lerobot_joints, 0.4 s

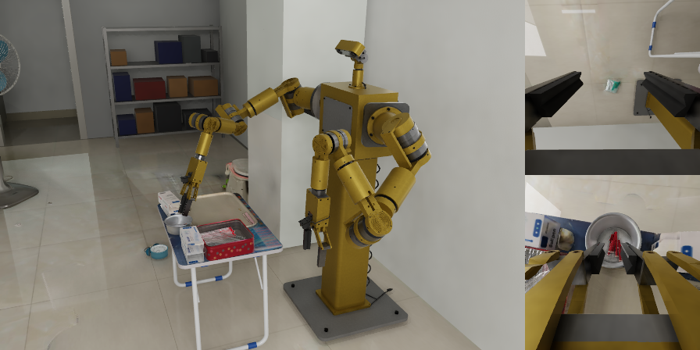R joints -27 79 55 -54 32 83 25, 649 -132 72, 38 17 -91, 20 -97 -10, 27. L joints 34 49 -63 -115 -77 134 -68, 355 476 123, 2 -2 -100, -2 -100 2, 91. Camera 941 1613 866, -32 -88 -34, -94 34 0
{"right_j1.pos": -26.6, "right_j2.pos": 78.8, "right_j3.pos": 55.1, "right_j4.pos": -53.5, "right_j5.pos": 31.7, "right_j6.pos": 83.0, "right_j7.pos": 24.6, "right_grip.pos": 30, "left_j1.pos": 34.0, "left_j2.pos": 49.3, "left_j3.pos": -63.4, "left_j4.pos": -114.9, "left_j5.pos": -77.1, "left_j6.pos": 134.0, "left_j7.pos": -68.2, "left_grip.pos": 100}

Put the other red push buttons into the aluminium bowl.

{"right_j1.pos": -25.8, "right_j2.pos": 69.9, "right_j3.pos": 53.7, "right_j4.pos": -80.1, "right_j5.pos": 39.0, "right_j6.pos": 101.7, "right_j7.pos": 35.4, "right_grip.pos": 32, "left_j1.pos": 34.0, "left_j2.pos": 49.3, "left_j3.pos": -63.4, "left_j4.pos": -114.9, "left_j5.pos": -77.1, "left_j6.pos": 134.0, "left_j7.pos": -68.2, "left_grip.pos": 100}
